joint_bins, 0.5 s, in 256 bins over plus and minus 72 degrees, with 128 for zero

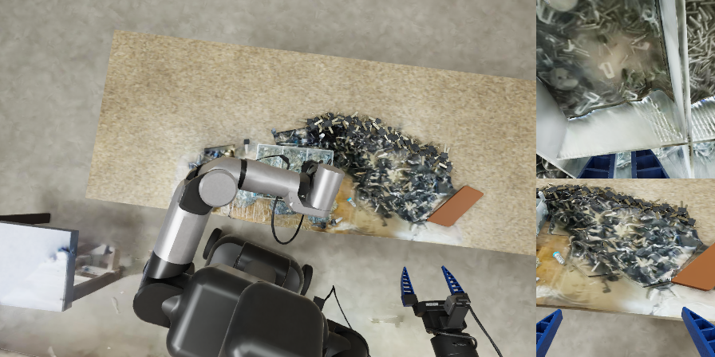R joints 62 -47 -69 -130 55 -57 44, 240 -412 172, 76 31 -57, 37 -93 -2, 102. L joints -108 25 -91 -83 -98 -69 4, 435 -61 32, 34 0 -94, 0 100 0, 11. Camera 271 57 1034, 7 3 -100, 35 -94 0

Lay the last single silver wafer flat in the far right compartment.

128 128 128 128 128 128 128 255 117 139 136 113 138 117 124 76
